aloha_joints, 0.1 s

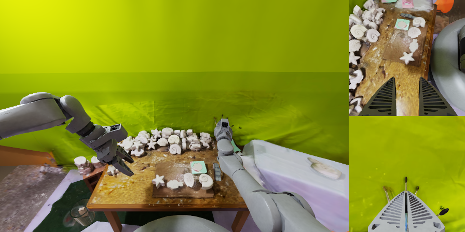R joints -21 2 -1 -44 -4 11 -17, 838 -297 146, 96 -26 -9, -25 -96 8, 2. L joints -2 82 55 -122 -32 46 -61, 451 219 161, 11 -42 -90, -97 -25 0, 60. Base. Camera 34 23 661, 86 0 -51, 0 -100 -1
[-0.028, 1.426, 0.953, -2.121, -0.564, 0.795, -1.060, 0.50, -0.359, 0.027, -0.013, -0.764, -0.068, 0.188, -0.301, 0.01, 0.000, 0.000, 0.000]

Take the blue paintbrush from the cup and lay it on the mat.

[-0.028, 1.426, 0.953, -2.121, -0.564, 0.795, -1.060, 0.52, -0.365, 0.027, -0.013, -0.784, -0.068, 0.176, -0.301, 0.00, 0.000, 0.000, 0.000]
